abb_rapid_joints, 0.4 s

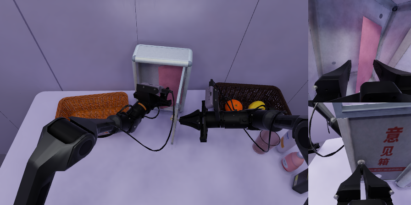R joints -2 114 -58 -94 -67 40, 373 -109 150, 18 92 -34, 98 -21 -5, 4. L joints -32 140 -86 2 -44 -17, 543 -32 128, 85 -50 -15, -46 -86 23, 57. Camera -1 1 709, 63 -1 -78, 0 -100 1
T_ROB_R: MoveAbsJ [-1.8,113.7,-57.8,-94.5,-66.9,39.5], vmax, fine, tool0;
T_ROB_R: g_MoveTo 4.4;
T_ROB_L: MoveAbsJ [-31.8,140.0,-86.1,2.0,-43.7,-17.1], vmax, fine, tool0;
T_ROB_L: g_MoveTo 57.0;

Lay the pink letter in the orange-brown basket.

T_ROB_R: g_MoveTo 0.4;
T_ROB_L: MoveAbsJ [-32.6,143.7,-92.4,1.3,-39.4,-17.1], vmax, fine, tool0;
T_ROB_L: g_MoveTo 56.4;
